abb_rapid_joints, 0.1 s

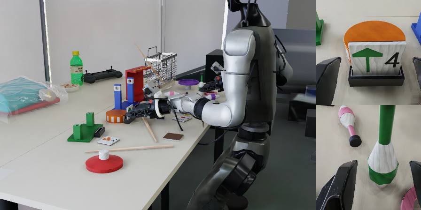R joints 26 -26 -30 -6 29 8 33, 212 -325 32, 94 6 -34, 5 -100 -1, 48. L joints -8 11 -26 -10 -16 17 33, 345 87 35, 97 3 -25, 3 -100 -2, 67. Camera -159 1178 400, 34 -90 -27, -93 -35 0
T_ROB_R: MoveAbsJ [26.5,-25.5,-30.2,-6.5,29.1,7.5,33.3], vmax, fine, tool0;
T_ROB_R: g_MoveTo 48.5;
T_ROB_L: MoveAbsJ [-7.9,11.4,-26.4,-9.8,-16.0,17.0,33.2], vmax, fine, tool0;
T_ROB_L: g_MoveTo 67.1;

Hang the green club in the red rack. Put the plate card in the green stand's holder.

T_ROB_R: MoveAbsJ [25.8,-25.4,-29.7,-6.2,28.7,7.7,32.8], vmax, fine, tool0;
T_ROB_R: g_MoveTo 47.6;
T_ROB_L: MoveAbsJ [-8.8,11.1,-25.6,-8.9,-16.6,16.7,32.8], vmax, fine, tool0;
T_ROB_L: g_MoveTo 66.4;
